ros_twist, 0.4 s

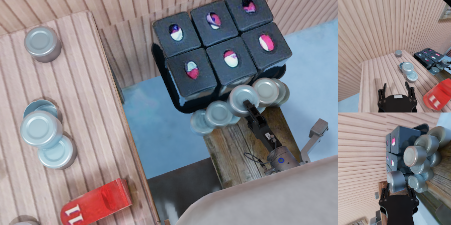R 275 -203 -69, 92 12 -38, -37 -6 -93, 56. L 262 435 185, 77 -28 -57, -36 -93 -3, 70. Camera 128 73 862, 22 -8 -97, -32 -95 0

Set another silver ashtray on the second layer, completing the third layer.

right_twist: {linear: {x: 0.014, y: 0.000, z: -0.062}, angular: {x: 0.00, y: 0.00, z: 0.00}}
right_gripper: {position: 0.016}
left_twist: {linear: {x: 0.000, y: 0.000, z: 0.000}, angular: {x: 0.00, y: 0.00, z: 0.00}}
left_gripper: {position: 0.070}
